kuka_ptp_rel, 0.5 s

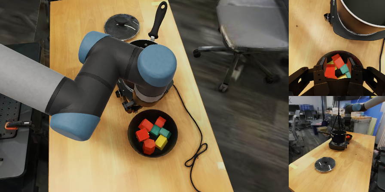R joints -204 -61 84 -105 -85 -137, 638 -113 162, -10 15 -98, 92 39 -3, 44. Camera 621 -402 795, 3 45 -89, 100 -8 0

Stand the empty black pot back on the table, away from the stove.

PTP_REL {A1 2.43, A2 -3.25, A3 0.16, A4 1.48, A5 -0.73, A6 2.83}
GRIP(44.4)
